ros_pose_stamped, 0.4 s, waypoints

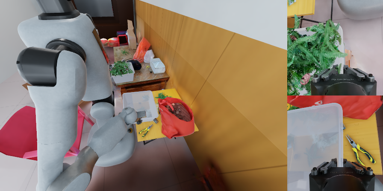R 253 -88 117, 32 31 -89, -6 -94 -35, 11. L 9 647 129, 30 -16 -94, -95 -3 -30, 11. Camera 180 -494 880, 14 66 -74, 98 -21 0
right_pose: {position: {x: 0.2531, y: -0.0879, z: 0.1167}, orientation: {x: -0.972, y: 0.056, z: -0.155, w: 0.170}}
right_gripper: {position: 0.0112}
left_pose: {position: {x: 0.0089, y: 0.6474, z: 0.1294}, orientation: {x: -0.698, y: 0.695, z: -0.166, w: 0.048}}
left_gripper: {position: 0.0113}

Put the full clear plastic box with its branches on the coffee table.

right_pose: {position: {x: 0.2532, y: -0.0878, z: 0.1169}, orientation: {x: -0.972, y: 0.056, z: -0.155, w: 0.170}}
right_gripper: {position: 0.0000}
left_pose: {position: {x: -0.0023, y: 0.6566, z: 0.1159}, orientation: {x: -0.699, y: 0.695, z: -0.162, w: 0.044}}
left_gripper: {position: 0.0000}
